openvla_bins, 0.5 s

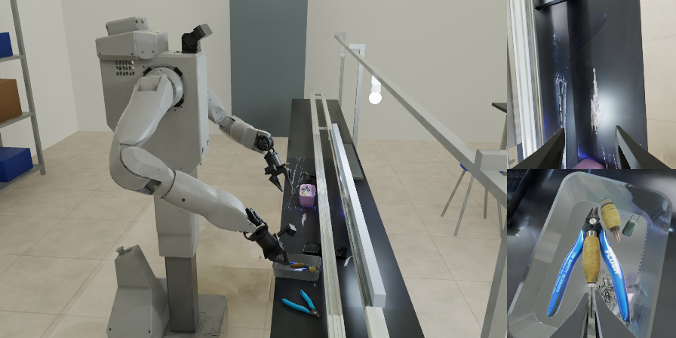R 112 326 1564, 62 72 33, 11 33 -94, 6. L 139 77 1916, 42 90 -12, -84 44 33, 43. Base. Head 0 57. Camera 880, 0 -94 -34

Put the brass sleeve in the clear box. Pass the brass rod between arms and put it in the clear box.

128 128 128 128 128 128 60 122 132 127 128 129 131 125 128 128 128 128 128
